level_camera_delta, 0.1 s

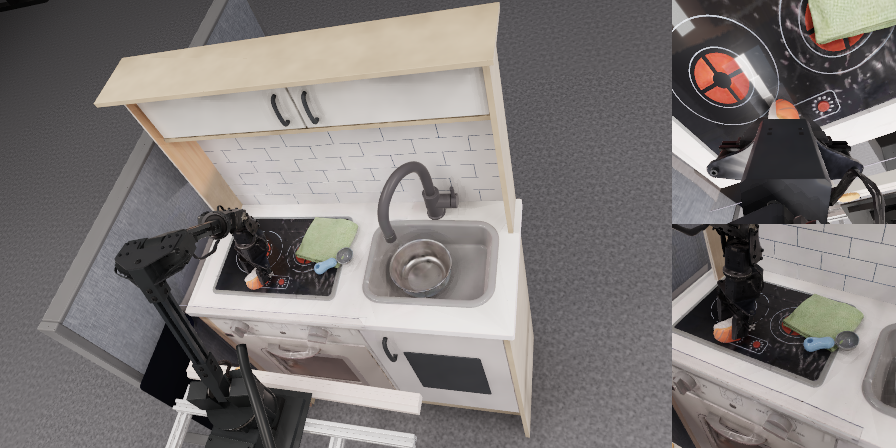R -459 867 594, -15 97 -16, 75 1 -66, 31. Camera 896, -26 76 60, 95 32 0

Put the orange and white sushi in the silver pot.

R527466488502505502469
